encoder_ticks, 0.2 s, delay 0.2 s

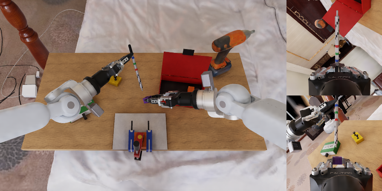R joints 43 42 -94 92 115 -16 -30, 537 -2 287, 19 88 -43, 71 -43 -56, 30. L joints -52 -40 106 -103 29 23 -19, 654 72 396, 78 -63 -3, 41 54 -74, 10. Camera 147 -7 987, 50 3 -87, 6 -100 -1
2532,2530,978,3097,3362,1870,1703,30,1457,1592,3258,879,2381,2315,1829,10

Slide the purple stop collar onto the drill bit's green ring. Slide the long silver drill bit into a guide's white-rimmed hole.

2514,2534,983,3093,3380,1890,1710,14,1489,1594,3232,869,2402,2332,1838,0
